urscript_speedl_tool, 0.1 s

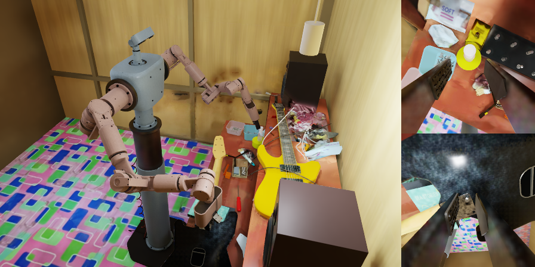R 37 1050 833, 4 99 11, -58 11 -81, 25. L 349 1005 1564, 38 92 7, 17 0 -99, 52. Camera 1170, 0 56 83, 100 0 0

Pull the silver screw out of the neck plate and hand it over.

speedl(in_tool([0.005, -0.002, 0.028, 0.00, 0.00, 0.00]), a=5) # right
rq_move(180) # right
speedl(in_tool([0.000, 0.000, 0.000, 0.00, 0.00, 0.00]), a=5) # left
rq_move(93) # left
